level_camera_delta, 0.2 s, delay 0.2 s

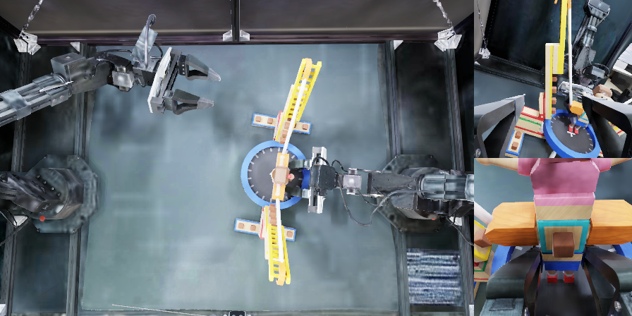R 94 755 40, -91 40 10, 11 -1 99, 30. L -57 618 210, 98 1 -17, -16 -39 -91, 61. Camera 853, -1 99 11, 100 1 0

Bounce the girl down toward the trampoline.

R499512500500500500497 L500500500500500500501
